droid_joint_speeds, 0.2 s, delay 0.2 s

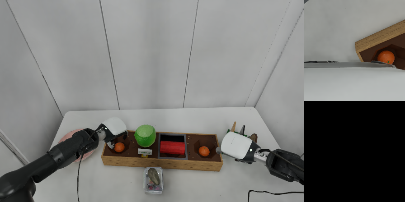R joints -60 -82 83 -22 -36 -1 2, 415 -284 143, 6 -3 -100, 51 86 1, 57, tips -62 114 176, -56 193 166, -41 122 106, -58 127 97, -85 124 93. L joints -57 49 -67 8 29 -3 -20, 533 190 95, 9 9 -99, 71 -70 0, 57, tips -4 114 189, -5 191 182, 5 124 115, 24 129 113, 45 130 116. Camera 13 36 834, 74 -1 -68, -2 -100 -1

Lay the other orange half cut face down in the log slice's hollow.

[0.00, 0.00, 0.00, 0.00, 0.00, 0.00, -0.01, 0.34, 0.000, 0.000, 0.000, 0.000, 0.000, 0.000, 0.000, 0.000, 0.000, 0.000, 0.000, 0.000, 0.000, 0.000, 0.000, 0.29, 0.30, 0.29, -0.24, -0.34, 0.17, 0.36, 0.33, 0.000, 0.000, 0.000, 0.000, 0.000, 0.000, 0.000, 0.000, 0.000, 0.000, 0.000, 0.000, 0.000, 0.000, 0.000]
